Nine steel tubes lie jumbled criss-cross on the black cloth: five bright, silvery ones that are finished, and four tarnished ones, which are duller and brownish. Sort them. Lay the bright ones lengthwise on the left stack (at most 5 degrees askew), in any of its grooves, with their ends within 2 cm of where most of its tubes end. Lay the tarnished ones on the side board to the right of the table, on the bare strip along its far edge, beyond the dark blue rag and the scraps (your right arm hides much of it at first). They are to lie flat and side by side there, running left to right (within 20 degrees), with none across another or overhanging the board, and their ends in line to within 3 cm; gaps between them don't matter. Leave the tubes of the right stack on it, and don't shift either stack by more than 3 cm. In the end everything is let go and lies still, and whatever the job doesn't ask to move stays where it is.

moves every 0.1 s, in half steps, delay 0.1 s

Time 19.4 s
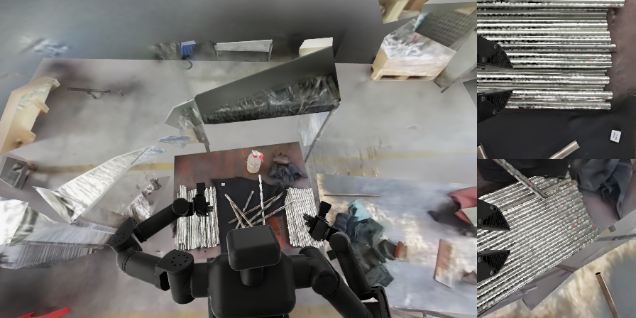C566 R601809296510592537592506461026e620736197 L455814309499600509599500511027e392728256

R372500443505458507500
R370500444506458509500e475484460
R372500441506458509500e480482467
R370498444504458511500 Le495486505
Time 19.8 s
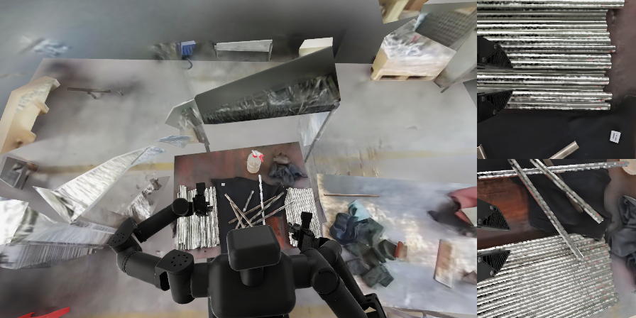C566 R576809286494590543599511491026e616732190 L455814309499600509599500511027e392728256

R368502440502458514500 Le495484507
R370508444503456516500
R372520441501456518500
R374528445499458518500
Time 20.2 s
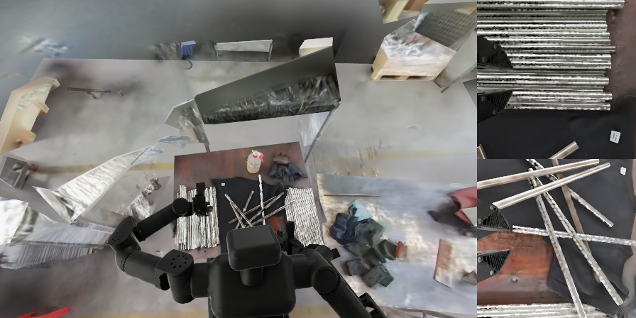C566 R551811275474587541596519521026e617730190 L455814309499600509599500511027e391726257

R390530452499464516500
R406528464500468514500
R433520475500476510500
R453512486499484506500
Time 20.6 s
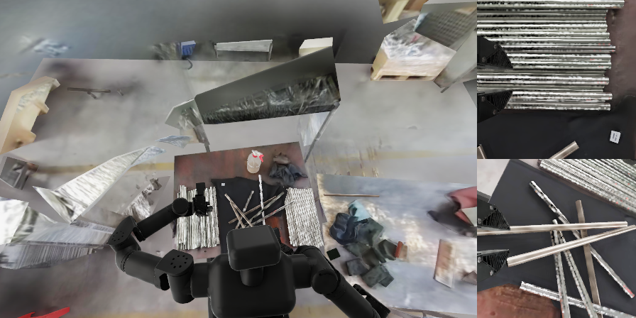C566 R532817266456584531586528543026e620735197 L455814309499600509599500511027e391726257

R477504498500492502500
R491500504 Le496490503
R497498507 Le496490503
R499498504
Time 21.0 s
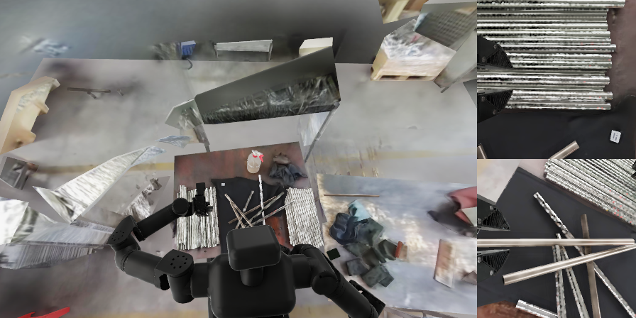C566 R528818265453584528583530548026e619739199 L455814309499600509599500511027e391726257

R499498504
R499498504
R499498504
R499498504
R499498504
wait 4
R488528500
R478556500
R471566495
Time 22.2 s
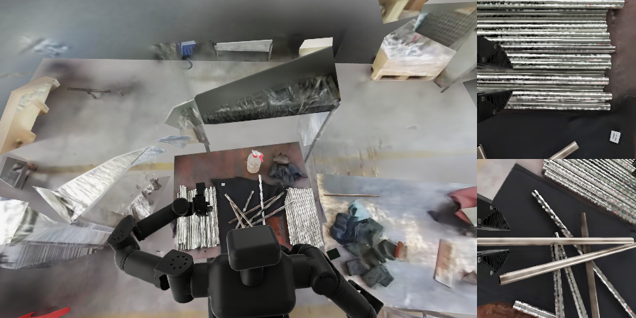C566 R526821265454584529583529548026e618741200 L455814309499600509599500511027e391725258

R475554496
R479546498
R487530496
R491516495
